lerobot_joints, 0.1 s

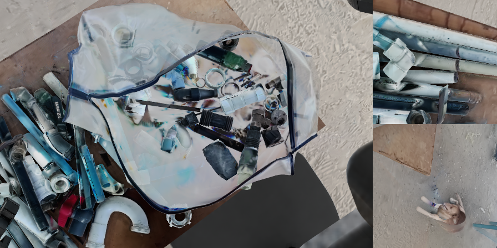R joints 23 -11 -31 -155 1 72 47, 366 -326 241, 78 24 -58, 28 -96 -2, 105. L joints -92 99 -122 -102 109 25 7, 357 494 96, 48 -14 -87, 23 -93 27, 45. Camera 164 182 970, 17 -11 -98, -54 -84 0
{"right_j1.pos": 23.1, "right_j2.pos": -11.4, "right_j3.pos": -31.2, "right_j4.pos": -154.9, "right_j5.pos": 0.6, "right_j6.pos": 71.9, "right_j7.pos": 47.1, "right_grip.pos": 100, "left_j1.pos": -92.1, "left_j2.pos": 98.7, "left_j3.pos": -122.4, "left_j4.pos": -102.0, "left_j5.pos": 109.3, "left_j6.pos": 25.5, "left_j7.pos": 7.2, "left_grip.pos": 43}

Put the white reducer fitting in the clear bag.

{"right_j1.pos": 23.1, "right_j2.pos": -11.4, "right_j3.pos": -31.2, "right_j4.pos": -154.9, "right_j5.pos": 0.6, "right_j6.pos": 71.9, "right_j7.pos": 47.1, "right_grip.pos": 100, "left_j1.pos": -90.7, "left_j2.pos": 94.5, "left_j3.pos": -126.0, "left_j4.pos": -99.5, "left_j5.pos": 111.7, "left_j6.pos": 19.6, "left_j7.pos": 7.2, "left_grip.pos": 42}
